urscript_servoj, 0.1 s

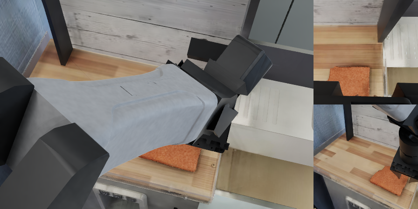R joints -28 87 47 -24 -13 -24, 275 -122 39, 47 0 -88, -1 -100 -1, 28. Camera -8 -124 610, 50 13 -85, 26 -97 0
servoj([-0.4856, 1.5256, 0.8174, -0.4216, -0.2233, -0.4180])
rq_move(158)

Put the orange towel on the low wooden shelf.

servoj([-0.4879, 1.5365, 0.8378, -0.4177, -0.2289, -0.4242])
rq_move(157)
